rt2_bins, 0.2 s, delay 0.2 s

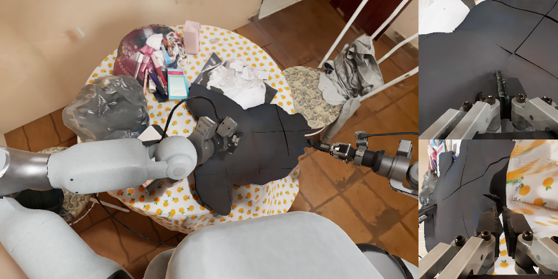R 330 -345 46, 56 68 -47, -9 -51 -85, 10. L 391 -108 73, 37 -65 -67, -79 -59 13, 0. Camera 99 36 782, 38 -5 -92, -14 -99 0

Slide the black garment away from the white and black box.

0 128 128 128 128 128 128 255 128 128 128 128 128 128 255
